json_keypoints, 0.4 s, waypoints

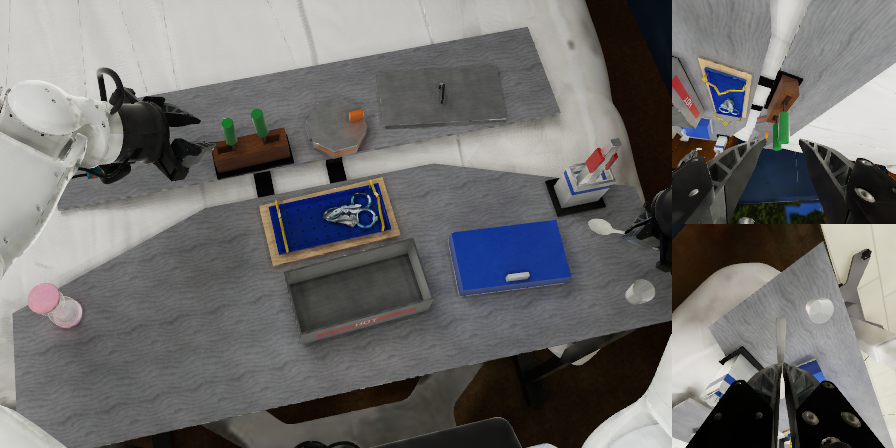R 313 -421 230, 13 21 -97, -83 56 1, 5. L 562 147 313, 29 -65 -70, 92 40 0, 42. Camera 72 65 1143, 35 -8 -93, -22 -98 0
{"right": {"points": [297.3, -446.3, 346.6, 323.7, -427.7, 230.4, 303.2, -413.9, 230.6]}, "left": {"points": [527.3, 225.2, 397.7, 590.4, 160.0, 313.3, 533.7, 135.0, 313.0]}}

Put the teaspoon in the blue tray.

{"right": {"points": [312.0, -408.6, 380.7, 337.2, -387.9, 264.7, 320.2, -377.4, 264.7]}, "left": {"points": [527.4, 225.1, 397.7, 590.5, 159.9, 313.3, 533.6, 134.8, 313.0]}}
